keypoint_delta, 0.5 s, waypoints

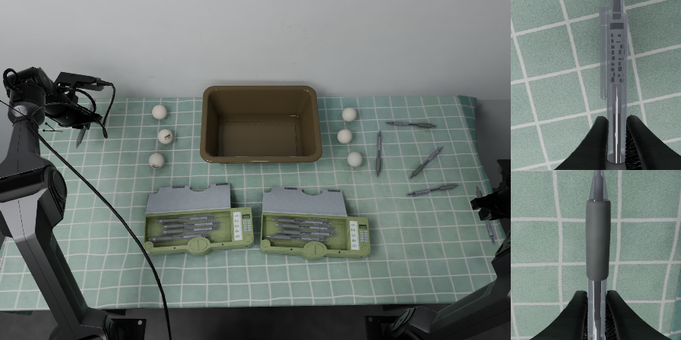R 544 792 263, -1 100 -2, 100 1 2, 10. L -425 790 499, 1 97 25, 99 2 -15, 10. Camera 871, 1 91 43, 100 -1 0

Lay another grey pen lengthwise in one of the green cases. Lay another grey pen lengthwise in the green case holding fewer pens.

R458500497511500497492500502 L523501473496500496516501498
